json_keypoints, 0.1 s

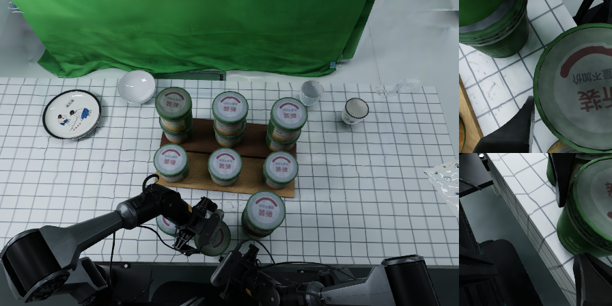R 58 -29 64, 37 56 -74, 86 -51 5, 0. L 128 25 71, -18 -40 -90, -89 46 -3, 95. Camera 12 -29 938, 38 0 -93, 4 -100 2
{"right": {"points": [13.5, -96.1, 153.1, 49.2, -24.3, 63.3, 66.4, -34.5, 64.2]}, "left": {"points": [149.7, 72.6, 179.1, 77.6, 50.8, 69.5, 179.4, -1.7, 72.9]}}

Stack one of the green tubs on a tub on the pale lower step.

{"right": {"points": [19.6, -93.1, 154.8, 59.2, -21.8, 66.2, 76.1, -32.4, 67.5]}, "left": {"points": [143.7, 67.6, 179.4, 85.4, 36.6, 72.4, 151.8, 2.4, 72.2]}}
